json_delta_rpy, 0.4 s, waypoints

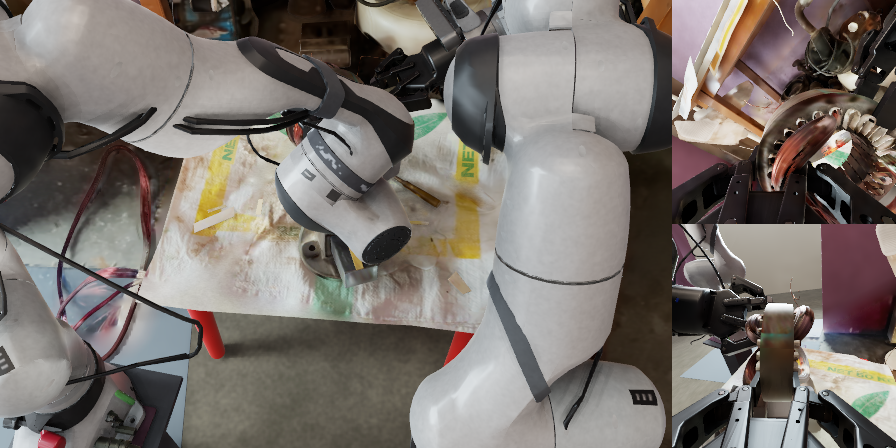R 516 -50 240, -45 81 -37, 89 45 -10, 38. L 469 51 273, 84 50 -21, 21 -66 -72, 37. Camera -225 -139 993, 54 11 -83, 19 -98 0

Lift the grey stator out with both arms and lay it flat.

{"right": {"position": {"x": 0.9, "y": 5.6, "z": 32.7}, "rotation": {"roll": 2.6, "pitch": 2.0, "yaw": 1.0}, "grip": 0.00}, "left": {"position": {"x": 3.0, "y": 2.7, "z": 37.3}, "rotation": {"roll": 1.3, "pitch": -1.7, "yaw": 1.0}, "grip": 0.00}}
